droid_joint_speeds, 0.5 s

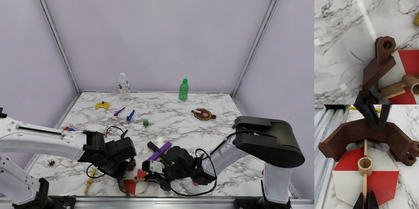R joints 70 112 38 41 -17 -10, 104 33 24, 0 85 -52, 100 -1 -1, 4. L joints -70 87 49 -41 -10 -46, 126 147 47, 24 -10 -97, -39 -92 0, 7. Camera -174 1 659, 77 -1 -64, 0 -100 1

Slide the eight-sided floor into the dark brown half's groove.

[0.00, 0.00, 0.00, 0.00, 0.00, 0.00, 1.00, 0.00, 0.00, 0.00, 0.00, 0.00, 0.00, 1.00]
